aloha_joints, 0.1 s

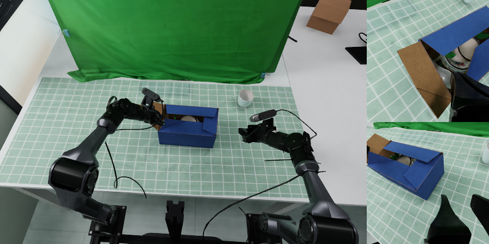R joints -4 71 -45 50 41 -59, 320 -208 188, 58 47 -67, 47 -86 -19, 39. L joints -11 90 -66 -37 44 43, 367 130 163, 38 -49 -78, -60 -78 20, 0. Camera -121 29 938, 52 1 -85, 6 -100 3
[-0.198, 1.569, -1.156, -0.642, 0.769, 0.743, 0.00, -0.069, 1.248, -0.790, 0.869, 0.712, -1.037, 0.39]

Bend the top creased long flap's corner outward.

[-0.199, 1.579, -1.169, -0.631, 0.764, 0.743, 0.00, -0.117, 1.148, -0.728, 0.813, 0.699, -1.012, 0.40]
